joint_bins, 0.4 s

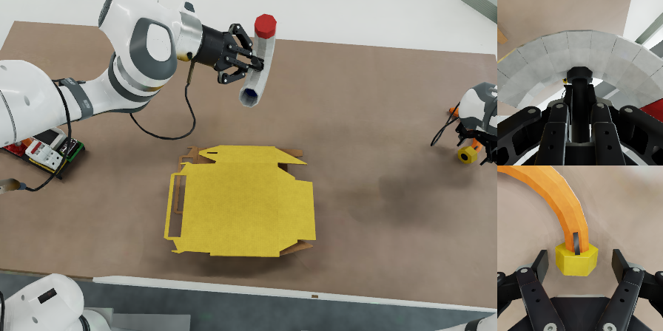R joints -4 14 -15 -119 -1 130 33, 537 -593 35, -6 -6 -100, -77 -64 9, 74. L joints 40 18 -75 -111 -43 148 -57, 598 14 271, 21 -78 -58, 82 -18 54, 17. Camera 8 1 965, 43 2 -90, 7 -100 2

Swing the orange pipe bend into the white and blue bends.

128 130 128 128 128 129 128 215 128 128 128 128 128 128 128 0
